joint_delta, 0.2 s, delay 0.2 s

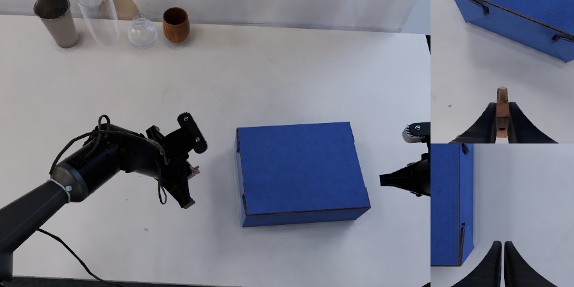R joints -28 77 -56 12 58 -33, 283 -361 168, 33 3 -94, 12 -99 1, 2. L joints -36 88 -62 -20 45 38, 278 61 152, 21 -38 -90, -87 -49 0, 8. Camera -3 3 857, 44 1 -90, 5 -100 2

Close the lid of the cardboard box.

R460516486517508454501 L500500500500500500493
